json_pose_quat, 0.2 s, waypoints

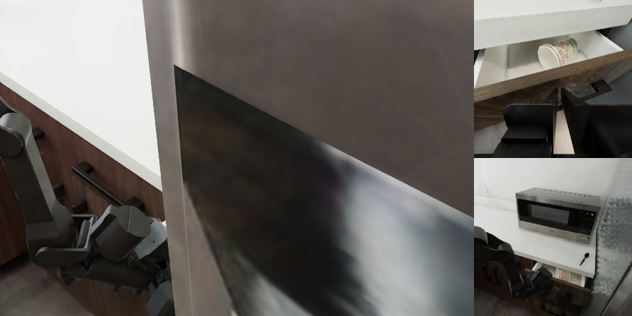R 408 -202 -66, 77 -13 -62, -16 -99 1, 5. Camera 80 -799 673, 48 65 -58, 81 -59 0
{"arm": {"position": [0.408, -0.202, -0.066], "rotation": [0.040, 0.897, -0.070, 0.434], "gripper": 0.005}}

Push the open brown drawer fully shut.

{"arm": {"position": [0.448, -0.195, -0.064], "rotation": [0.029, 0.898, -0.042, 0.436]}}
